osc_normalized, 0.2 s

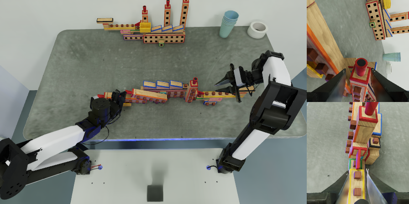R 307 -283 154, 9 77 -63, 98 3 18, 21. L 292 133 119, 84 -37 -40, 27 -34 90, 34. Camera -125 -9 823, 48 1 -88, -1 -100 -1

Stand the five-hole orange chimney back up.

[0.000, 0.000, 0.000, 0.000, 0.000, 0.000, 0.51, 0.040, -0.017, -0.024, 0.000, 0.000, 0.000, 0.26]
